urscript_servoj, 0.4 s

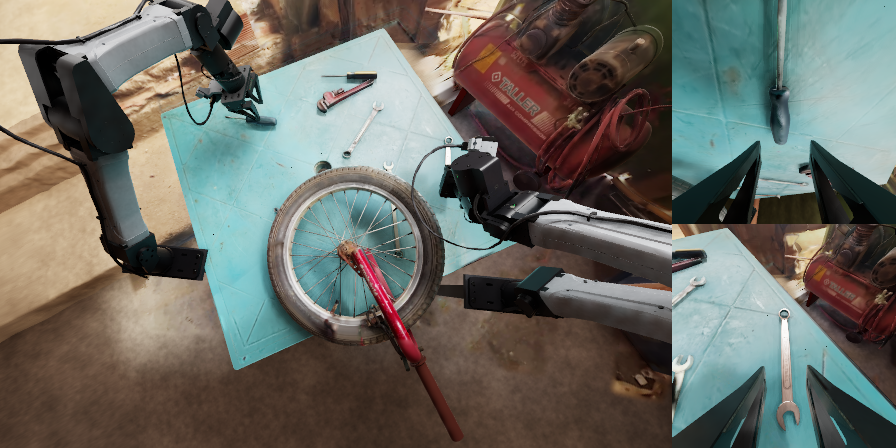R joints 43 79 28 1 31 31, 286 -284 61, 76 -1 -65, 0 -100 1, 42. L joints -18 133 113 -67 14 -109, 430 244 56, -1 -25 -97, 100 0 -1, 51. Camera -11 -45 632, 23 7 -97, 10 -99 -5
servoj([0.7454, 1.3727, 0.4832, 0.0130, 0.5487, 0.5417]) # right
rq_move(145) # right
servoj([-0.3219, 2.3141, 1.9764, -1.1645, 0.2459, -1.9051]) # left
rq_move(122) # left

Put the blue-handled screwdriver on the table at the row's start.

rq_move(147) # right
servoj([-0.3224, 2.3271, 1.8823, -1.0815, 0.2541, -1.8563]) # left
rq_move(121) # left
